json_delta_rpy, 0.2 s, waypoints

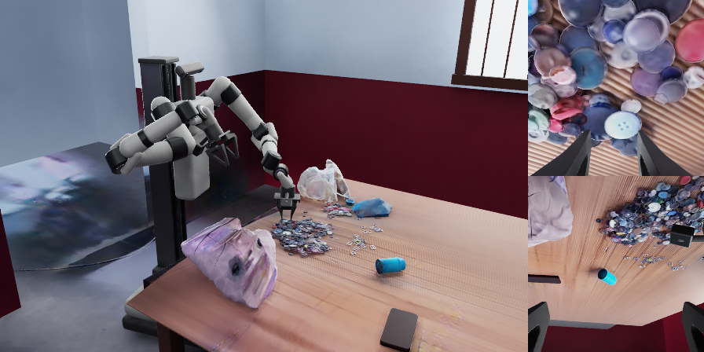R 279 -248 310, 56 0 -83, -2 100 -2, 89. L 420 -35 18, 0 -4 -100, -97 -25 1, 31. Camera 909 -1657 811, -32 88 -34, 94 34 0

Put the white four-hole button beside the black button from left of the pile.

{"left": {"position": {"x": -2.7, "y": -6.2, "z": -0.2}, "rotation": {"roll": 3.4, "pitch": -3.4, "yaw": -0.1}}}
